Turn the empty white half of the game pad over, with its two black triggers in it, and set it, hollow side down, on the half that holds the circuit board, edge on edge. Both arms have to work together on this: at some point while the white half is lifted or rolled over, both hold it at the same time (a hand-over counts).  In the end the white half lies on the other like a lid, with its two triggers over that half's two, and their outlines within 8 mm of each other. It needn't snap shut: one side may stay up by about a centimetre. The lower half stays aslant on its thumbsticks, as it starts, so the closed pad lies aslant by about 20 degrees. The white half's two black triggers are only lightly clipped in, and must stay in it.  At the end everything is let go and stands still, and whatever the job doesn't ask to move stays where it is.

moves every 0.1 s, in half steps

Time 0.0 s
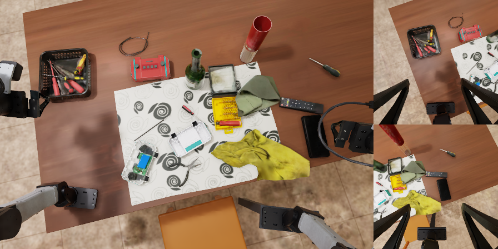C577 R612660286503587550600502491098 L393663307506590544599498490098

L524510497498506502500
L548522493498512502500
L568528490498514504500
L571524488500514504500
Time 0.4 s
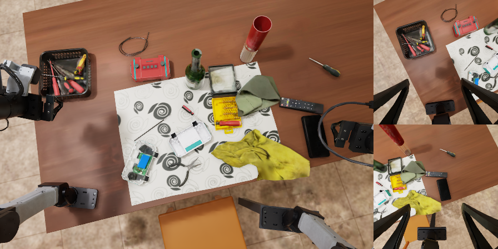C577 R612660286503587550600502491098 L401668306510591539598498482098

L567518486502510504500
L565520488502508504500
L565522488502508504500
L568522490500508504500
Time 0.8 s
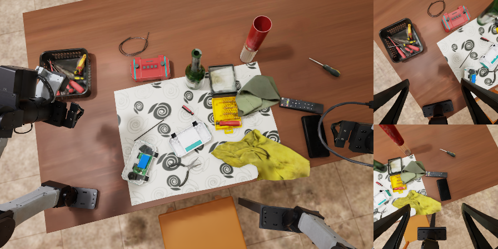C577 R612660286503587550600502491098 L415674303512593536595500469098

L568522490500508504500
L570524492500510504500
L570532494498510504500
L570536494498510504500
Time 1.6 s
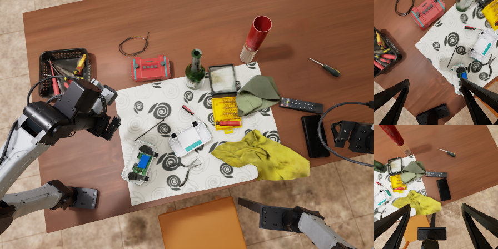C577 R612660286503587550600502491098 L441685299514595529586503450098

L574536496496510504500
L576532495498510504500
L576528497500512502500
L578524497500512502500
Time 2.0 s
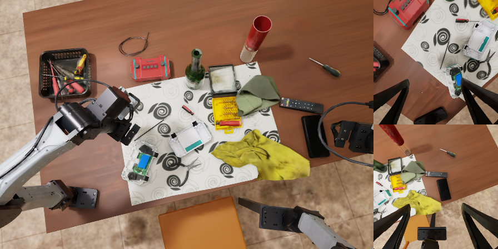C577 R612660286503587550600502491098 L453694296512596523581504441098

L580520501502512500500
L586514503504514498500
L588510505504514498500
L590510505502514498500
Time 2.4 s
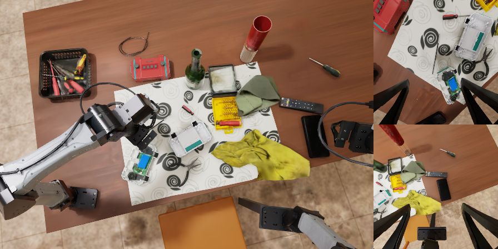C577 R612660286503587550600502491098 L465700294511597519574505433098

L592512504502514498500
L592514502502514496500
L594514500502516496500
L594516500502518496500
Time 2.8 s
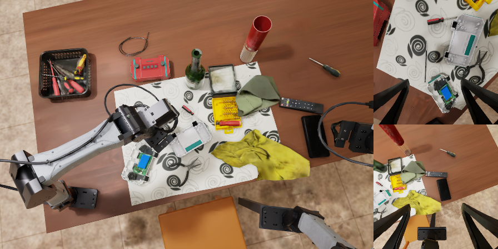C577 R612660286503587550600502491098 L478706293510598516568505427098

L594516498500518496500
L596518498500520496500
L592516496498520496500
L582514493498518496500
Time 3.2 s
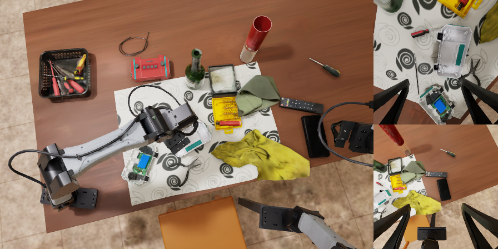C577 R612660286503587550600502491098 L490711293510598515562506422098

L566508494498516496500
L558502494498514496500
L552500495498512496500
L548500495498512494500
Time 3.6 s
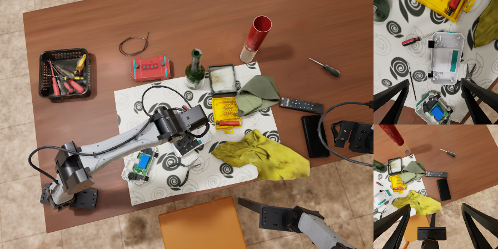C577 R612660286503587550600502491098 L498714293510599513557506418098

L542500493498510494500
L538498494498508494500
L536496494498508494500
L536498494498508496500
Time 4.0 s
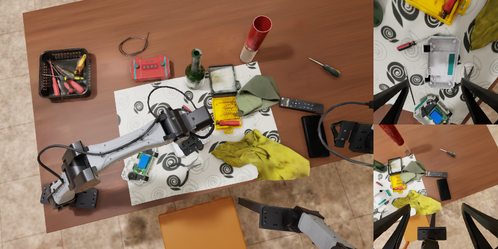C577 R612660286503587550600502491098 L501716292510599513555505416098

L534498494498508496500
L534498494500508494500
L526494494500506494500
L522492497500506494500
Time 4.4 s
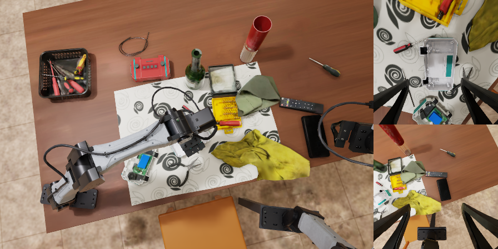C577 R612660286503587550600502491098 L503717292509599512553505415098

L520490497500504494500
L520492497498504494500
L518492497498504494500
L520492499500504494500
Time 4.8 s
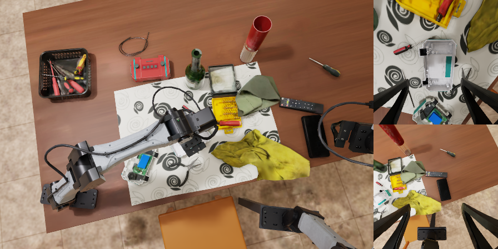C577 R612660286503587550600502491098 L504716292510599512552504415098

L514494497
L510496497
L506498498
hold
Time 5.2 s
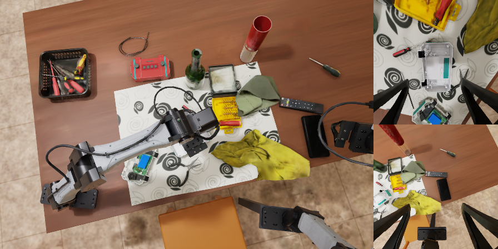C577 R612660286503587550600502491098 L506716291512599511551504414098

hold
hold
L508518504502500498500
L514534505504500494500
L514546505504500494500
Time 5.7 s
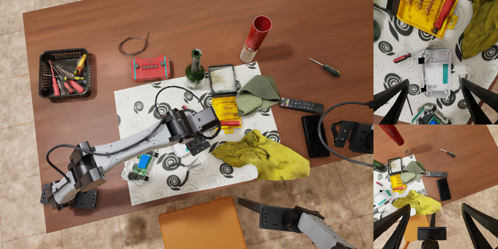C577 R612660286503587550600502491098 L509717293517597514551503414098

L498554498
L494544496500500504500
L492540498
L490540497
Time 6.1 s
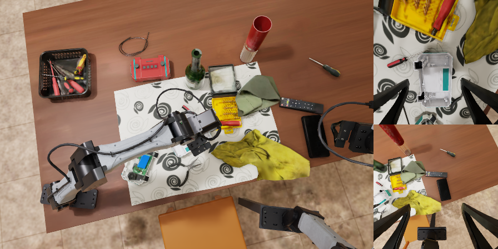C577 R612660286503587550600502491098 L511721293519597515551503414098

L488538499498500506500
L488540499498500506500
L488540499498500506500
L486540499498500506500
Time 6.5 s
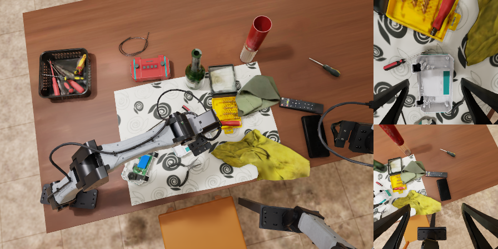C577 R612660286503587550600502491098 L512724293520597515551503414098

L486534497498498506500
L484528497498498506500
L484522497498498506500
L484522497498498506500
L484520497498498506500
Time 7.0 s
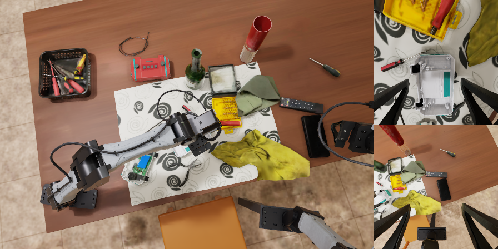C577 R612660286503587550600502491098 L511725293519597514550503414098

L484520497498498506500
L488516499
L494508500
L496504502
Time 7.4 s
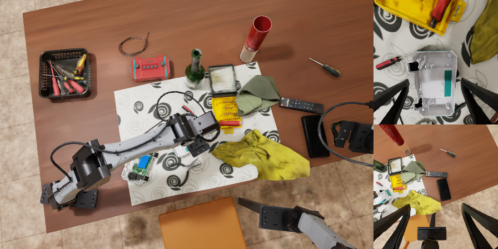C577 R612660286503587550600502491098 L510727293517598514550503414098

hold
hold
hold
hold
L500506502
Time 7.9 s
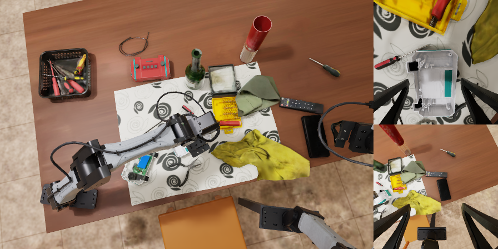C577 R612660286503587550600502491098 L510728293517598513550503414098

L498512502498500502500
L496518500
L496522498498500506500
L496522498
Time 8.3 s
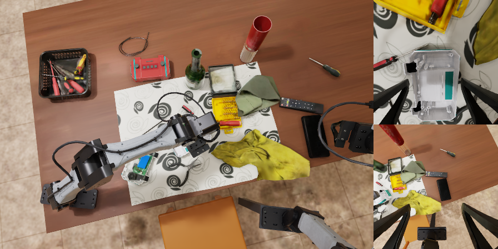C577 R612660286503587550600502491098 L509730292516598513550503414098

L496520500498500504500
L496514500
L498510500
L500506500
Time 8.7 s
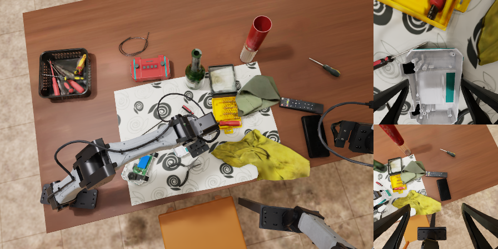C577 R612660286503587550600502491098 L509732292515598512550503414098

L500504500
L500504500
hold
hold
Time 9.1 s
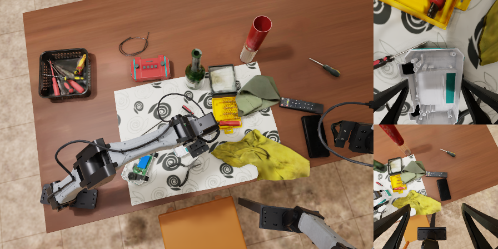C577 R612660286503587550600502491098 L509733292514598512550503414098

hold
hold
hold
hold
R488502499506494496500 L500498500500500500482
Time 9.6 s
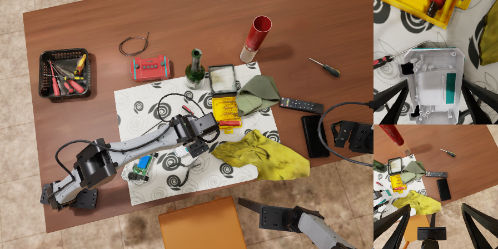C577 R612660286503587550600502492098 L509733292514598512550503414094

R476504497511488491500 L500498500500500502482
R457502491521480485500 L500498500500500500491
R447498485529474478500 L502498502502500500494
R443498481532470474500 L500498502500500500494
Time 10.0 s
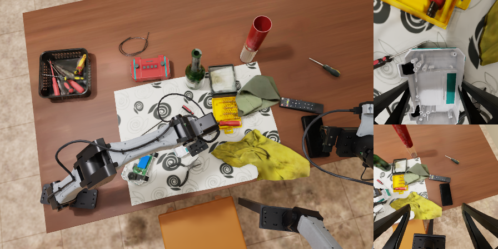C577 R604662286502580560600496503098 L509733292514598512550503414086

R445502481530470474500 L500498502500498500494
R445506483528472472500 L500484502500498500504
R447508487528472472500 L502472502
R449510487530474472500 L504456502500496494500
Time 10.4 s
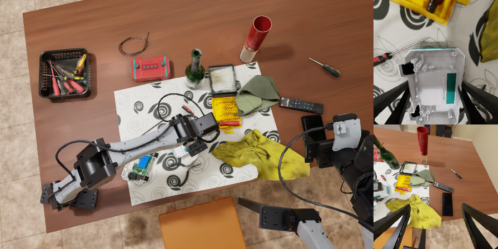C577 R592663284497567574596482520098 L508732292512599511550504414086

R453510487530476470500 L510442503501494488500
R453510485530476470500 L508440502497486476500
R455510487530476470500 L506430502496480464500
R457510489530478470500 L498426498491474456500
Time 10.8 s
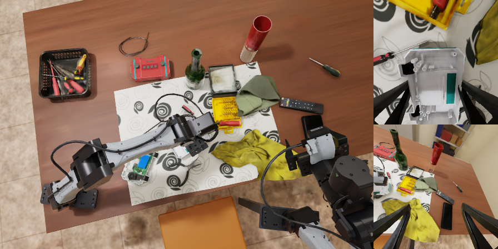C577 R583665282491555583589467531098 L509731292516598511554501416086

R457510489532478470500 L490422495485472455500
R457512491532478468500 L489428491481472453500
R457514491532478468500 L487436487479474453500
R457514491534478468500 L485440483477476453500
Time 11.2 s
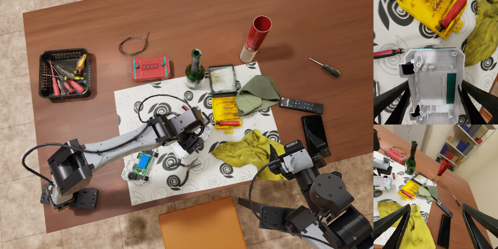C577 R571667280480538590577449539098 L507725292539592510564481426086

R457516491534478468500 L485438481477476453500
R455518489534478466500 L487436481475478453500
R453518489534478466500 L487436481473480452500
R453520489534476466500 L485436481473482452500
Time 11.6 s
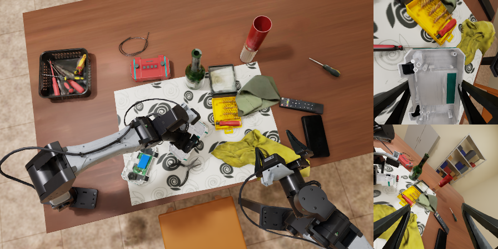C577 R560670279469524592563432538098 L506720291558581507565459436086

R453522489534476466500 L483438479473484452500
R449524487534474466500 L483438477471488452500
R447526485534472466500 L482438475471492452500
R443530485534472464500 L480438475469494452500
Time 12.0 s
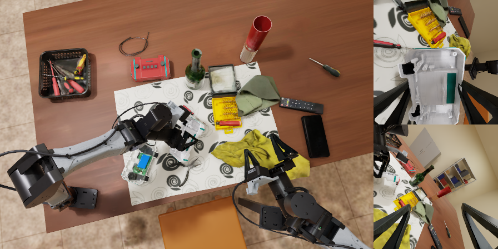C577 R553672278460512591551420532098 L505716291573568505559441446086

R437534486532470462500 L478436473469496452500
R431538484532468462500 L476436471469500452500
R431538482532466462500 L476436469469504452500
R429540480532464462500 L474436470469510454500
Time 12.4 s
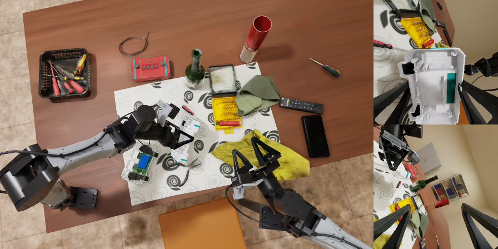C577 R543676277449503586535409523098 L503710290588548502544422456086

R429540478534462464500 L472436466467512456500
R426540476534462466500 L470434466469518456500
R426544474534462464500 L470434462471522456500
R426544472534462464500 L466436462472528460500
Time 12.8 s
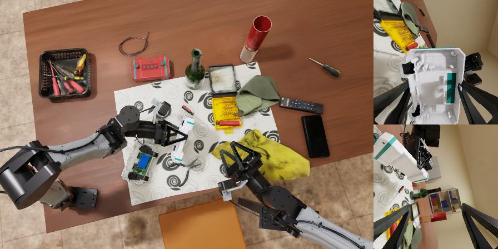C577 R532682275435498576517402512098 L501701289597523495519409463086

R428540470536462466500 L464452460470534466500
R428538470536460468500 L464468460470536476500
R428542470536460468500 L464478460471538484500
R426538472536460470500 L470488464477530491500
